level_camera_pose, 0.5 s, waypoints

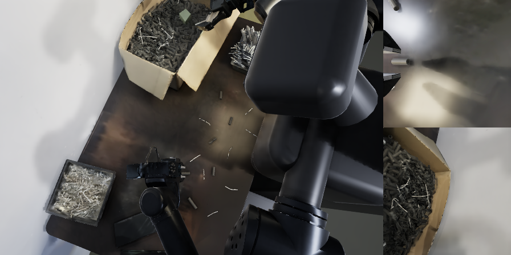R 14 686 565, -80 59 10, 10 -2 99, 107. L -40 904 67, 29 96 3, -3 -2 100, 28. Camera 953, 0 97 25, 100 0 0
R503672391420559510510498599107 L490726267529596503497498600028

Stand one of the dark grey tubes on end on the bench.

L490727266534594501496501600027
